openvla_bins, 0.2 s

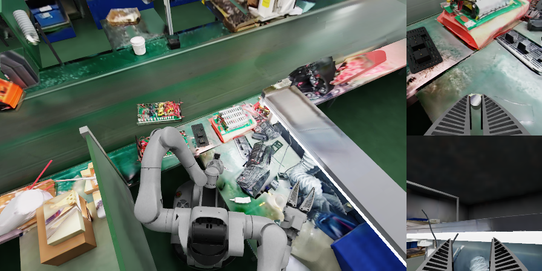R 472 237 1042, 44 -87 22, 89 39 -25, 59. L 92 161 1434, 16 -14 98, 97 22 -13, 16. Camera 1346, 1 -56 -83

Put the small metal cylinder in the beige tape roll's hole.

128 128 128 128 128 128 128 128 128 128 128 128 128 0
